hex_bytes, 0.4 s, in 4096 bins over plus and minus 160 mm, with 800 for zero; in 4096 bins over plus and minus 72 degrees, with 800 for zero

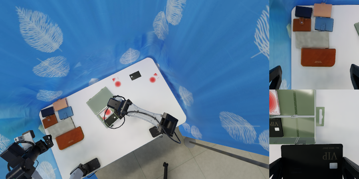R -80 1068 105, -7 100 7, 74 0 67, 84. L -518 871 -87, -22 88 42, 88 0 47, 98. Camera 1192, -1 97 23, 100 1 0

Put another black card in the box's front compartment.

8C930F8B27FC7307A02D4800800800800800800000
